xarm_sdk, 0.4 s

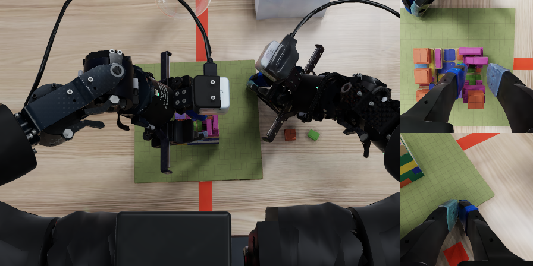R 317 -80 14, 41 67 -62, 85 -53 0, 0. L 232 0 67, -2 -53 -85, -100 1 2, 22. Camera -15 -2 849, 29 1 -96, -3 -100 -1
right.set_servo_cartesian([316.7, -80.3, 14.1, 180.0, -51.8, 58.3])
right.set_gripper_position(0)
left.set_servo_cartesian([231.9, 0.4, 67.1, 178.7, -32.2, -89.8])
left.set_gripper_position(198)

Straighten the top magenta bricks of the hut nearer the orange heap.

left.set_servo_cartesian([235.2, 2.8, 67.2, 178.9, -31.8, -90.0])
left.set_gripper_position(106)
